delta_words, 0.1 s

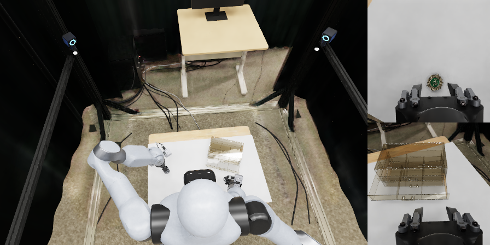R 274 1342 479, 16 76 62, 97 0 -25, 49. L -155 1447 573, 14 99 10, 57 0 -82, 54. Camera 1481, -2 83 55, 100 2 0

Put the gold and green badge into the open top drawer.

R open 1 L right 1 down 6 near 2 tipaway 0 close 1
